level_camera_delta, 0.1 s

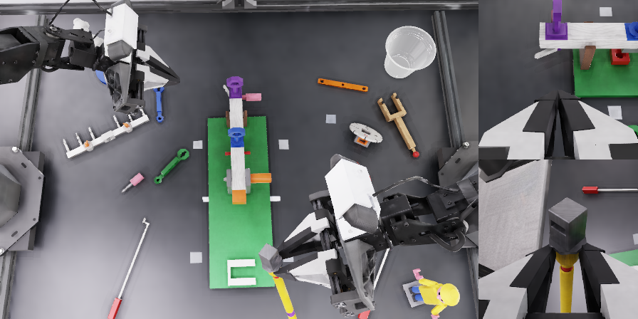R 49 560 27, -88 40 -25, -6 44 90, 17. L -128 676 347, 82 58 2, 4 -1 -100, 0. Camera 800, -1 96 29, 100 1 0

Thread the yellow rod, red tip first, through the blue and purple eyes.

R498497499501500502483 L500500500500500500500
